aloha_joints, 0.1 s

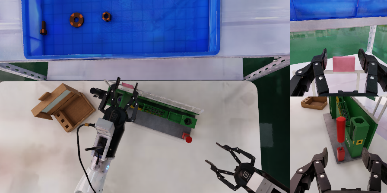R joints 62 -42 -134 41 -128 75 108, 357 -153 163, 46 80 -40, 87 -50 0, 59. L joints -37 65 63 -54 116 -50 -71, 575 134 253, 97 -25 0, -25 -97 0, 55. Camera 470 4 870, 10 11 -99, 5 -99 -11
[-0.648, 1.142, 1.098, -0.942, 2.033, -0.878, -1.242, 0.58, 1.090, -0.730, -2.338, 0.722, -2.233, 1.310, 1.878, 0.63]

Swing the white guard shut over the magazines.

[-0.654, 1.145, 1.100, -0.933, 2.036, -0.879, -1.250, 0.51, 1.090, -0.730, -2.338, 0.722, -2.233, 1.310, 1.878, 0.63]
